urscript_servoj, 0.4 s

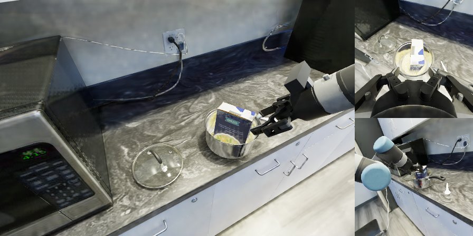R joints -192 -86 130 -168 -67 -30, 557 121 143, 58 28 -76, 44 -90 0, 85. Camera 341 467 492, 68 -30 -67, -47 -88 -8
servoj([-3.3431, -1.4997, 2.2700, -2.9356, -1.1677, -0.5281])
rq_move(1)

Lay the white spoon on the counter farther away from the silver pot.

servoj([-3.3586, -1.5674, 2.2487, -2.8377, -1.1594, -0.5423])
